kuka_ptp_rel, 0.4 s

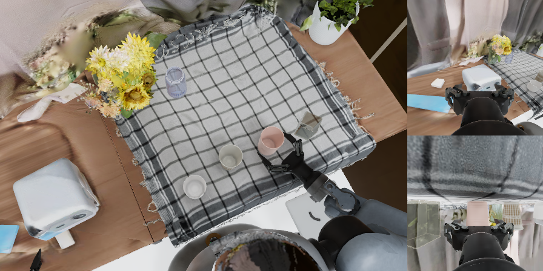R joints 70 -38 -158 106 -147 -38 -4, 339 -280 58, 93 34 -10, -34 94 0, 103. L joints 151 -49 -114 -121 -65 21 43, 295 456 261, 75 -31 -58, -37 -93 3, 103. Camera 113 48 1184, 28 -12 -95, -40 -92 0

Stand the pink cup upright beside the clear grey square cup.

R: PTP_REL {A1 -15.45, A2 -1.64, A3 12.56, A4 5.82, A5 0.66, A6 -2.47, A7 3.75}
L: GRIP(103.1)
